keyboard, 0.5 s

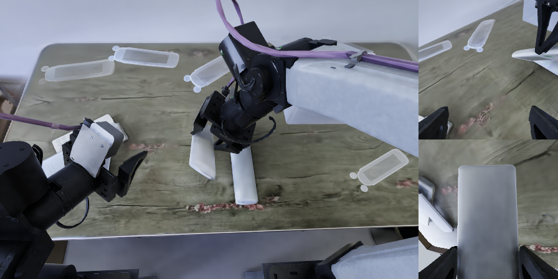R 7 437 237, -51 86 1, 80 48 -37, 50. L -141 405 201, 49 37 78, 81 12 -57, 67. Camera 557, 3 88 47, 100 -3 0

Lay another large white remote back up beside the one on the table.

R> d8 f33 s3 i13 q6 l14 x13 L> a44 f34 s8 k13 q13 j1 x1
